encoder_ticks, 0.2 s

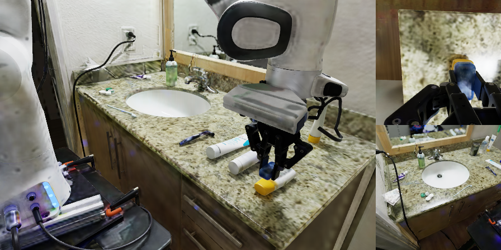R joints -20 12 -32 -128 9 137 -53, 333 -421 67, 1 1 -100, 10 99 1, 26. Camera -98 -579 373, 66 61 -43, 68 -73 2
1824,2185,1684,597,2154,3606,1447,26

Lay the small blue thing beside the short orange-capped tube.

1784,2278,1691,706,2189,3570,1408,0
